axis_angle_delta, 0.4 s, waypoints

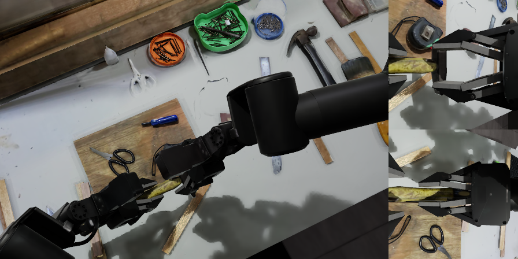R 335 -10 150, 1 57 -82, 100 0 1, 45. L 335 50 123, 0 -70 -71, -100 0 0, 25. Camera 204 15 968, 25 -13 -96, -45 -89 0

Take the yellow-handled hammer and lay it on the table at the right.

right position: -0.1 1.1 -2.0; rotation: -0.14 0.94 -0.32 0.4; gripper: 4.4
left gripper: 0.7
